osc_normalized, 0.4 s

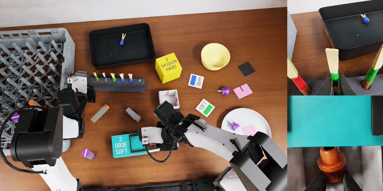R 181 -38 19, -1 40 -92, 100 3 0, 20. L 440 210 59, 92 -20 -34, -21 -98 0, 8. Camera 21 11 915, 36 -2 -93, -8 -100 -1

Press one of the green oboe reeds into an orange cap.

[0.000, 0.000, 0.000, -0.002, -0.003, -0.001, 0.25, 0.000, 0.000, 0.000, 0.000, 0.000, 0.000, 0.95]
